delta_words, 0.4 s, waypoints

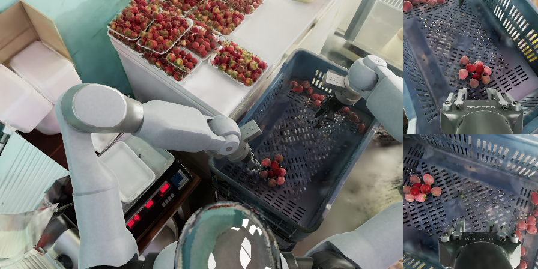R 383 1038 555, -20 98 4, 28 2 96, 45. L 165 1032 391, 45 89 7, 39 -13 -91, 44. Camera 1277, -2 90 44, 100 2 0

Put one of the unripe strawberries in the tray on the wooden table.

R right 0 tipaway 0 close 1 L right 19 down 35 away 1 tipnear 2 tipleft 1 close 1
